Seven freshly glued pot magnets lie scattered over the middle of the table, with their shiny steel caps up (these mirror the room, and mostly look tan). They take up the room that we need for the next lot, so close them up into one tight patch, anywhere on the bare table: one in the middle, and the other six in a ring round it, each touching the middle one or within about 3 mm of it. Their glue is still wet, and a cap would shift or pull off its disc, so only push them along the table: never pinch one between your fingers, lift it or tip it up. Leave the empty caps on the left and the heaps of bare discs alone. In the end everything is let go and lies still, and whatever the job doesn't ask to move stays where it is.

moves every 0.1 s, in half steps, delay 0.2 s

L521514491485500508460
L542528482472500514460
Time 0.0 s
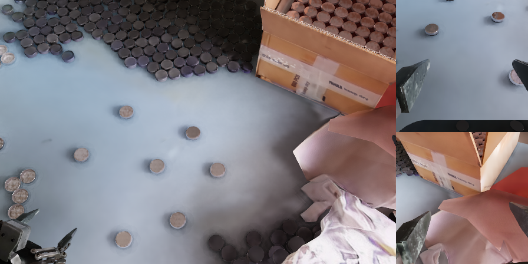C563 R599676339490560580599500513089e636612194 L431712309535558574590499457088e410671164

L562526484474504514460e310386576
L565542473474506514460e288356619
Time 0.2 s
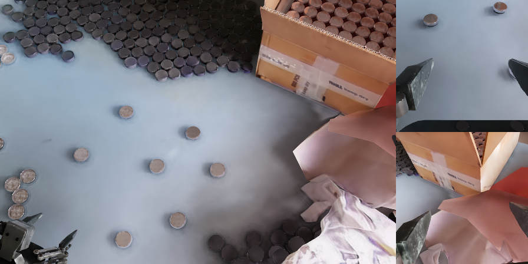C563 R599676339490560580599500513089e636612194 L433714309531566568591499459062e401667168

L558550466474506514466e335386637
L556554466472506514477e373422672
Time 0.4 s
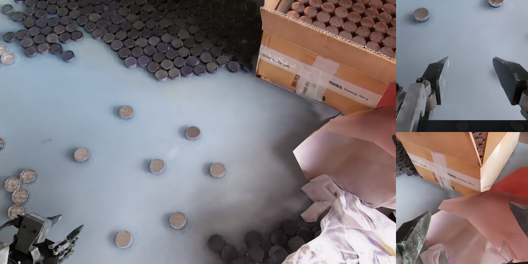C563 R599676339490560580599500513089e636612194 L439717308528573563591499459039e384656178

L553552473470504514490
L538536483479504511500
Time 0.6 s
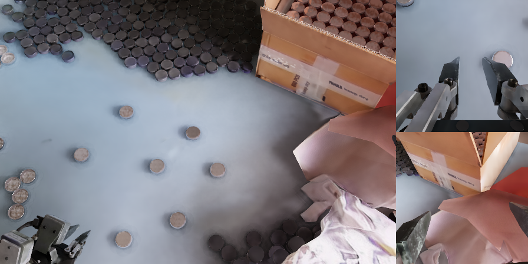C563 R599676339490560580599500513089e636612194 L444723304526580554591499459018e369648195

L529530490483504510500e470482637
L525534491479502511500e482492636
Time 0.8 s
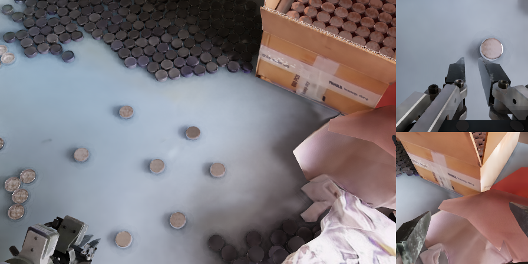C563 R599676339490560580599500513089e636612194 L448727302523585547590499457016e363645211

L518528498483504512500
L518518502489502508500
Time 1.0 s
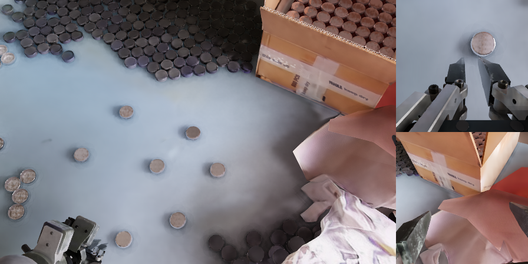C563 R599676339490560580599500513089e636612194 L451731300520590539591499458016e361645223

L514514500489502506500e505504568
L510514499489502506500e505498566
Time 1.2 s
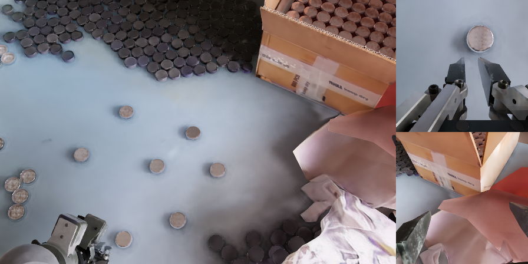C563 R599676339490560580599500513089e636612194 L453733300518592535590499457016e361646232

L504512503493500507500
L506510503495500505500
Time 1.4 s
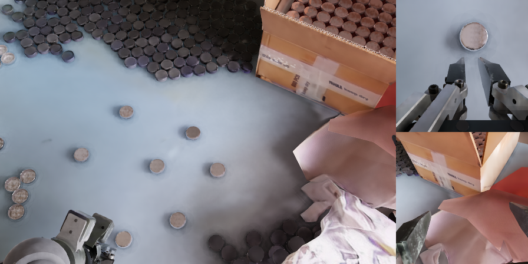C563 R599676339490560580599500513089e636612194 L454734299516594531590499456016e362647238

L508510499492500503500
L504510499493500505500e507498539
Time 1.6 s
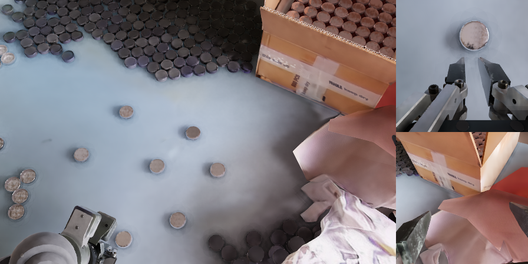C563 R599676339490560580599500513089e636612194 L455735299515595529590499457016e363648242

L506508501495500505500
L506508501494500503500
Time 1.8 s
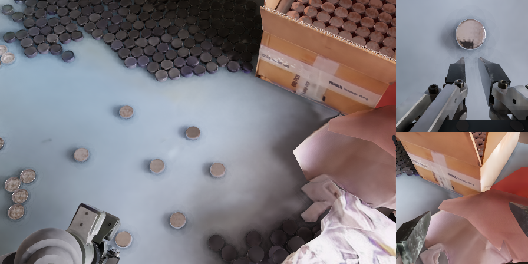C563 R599676339490560580599500513089e636612194 L455736299513596526590499457016e364648245

L504506501e505498522
L499502504
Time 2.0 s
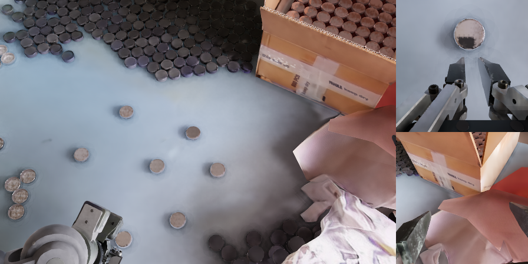C563 R599676339490560580599500513089e636612194 L456737298512596523590499457016e364649248

hold
hold
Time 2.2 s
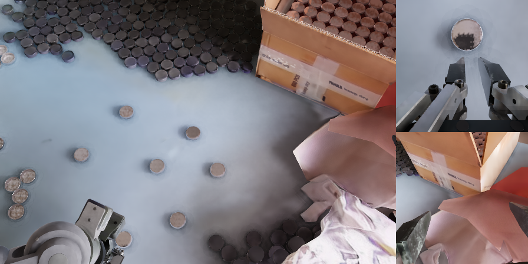C563 R599676339490560580599500513089e636612194 L456737299512597523590499457016e365649249

hold
L496518503
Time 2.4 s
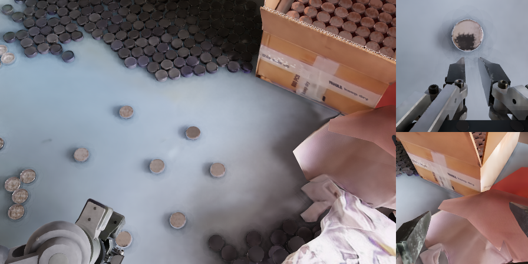C563 R599676339490560580599500513089e636612194 L456737299512597523590499457016e365648250

L497536506
L500530512
L505512520e507502525
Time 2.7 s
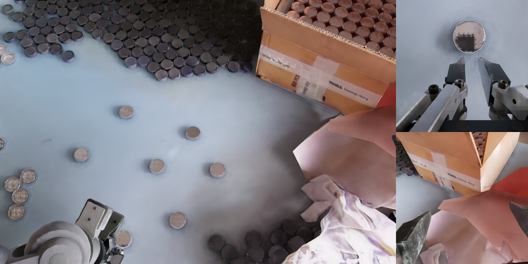C563 R599676339490560580599500513089e636612194 L456740300512596524590500457016e365649250

L509500537e511498537
L511498549
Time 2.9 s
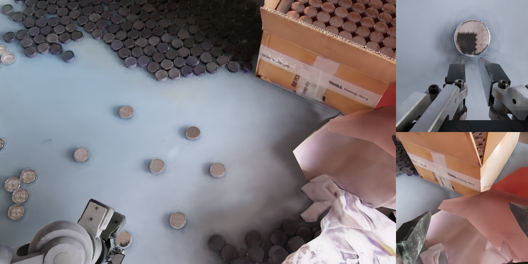C563 R599676339490560580599500513089e636612194 L456742301512597523590499457016e366650251

L512500557
L512500559e518488556
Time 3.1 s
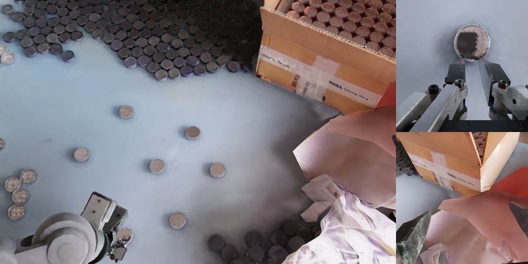C563 R599676339490560580599500513089e636612194 L458742306512597523590499457016e367650255

L512500561e520484558
L514498561
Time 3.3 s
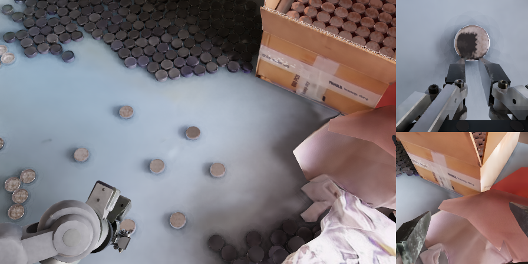C563 R599676339490560580599500513089e636612194 L459742311512597523590499457016e369650260

L516500558
L516500556e523484553
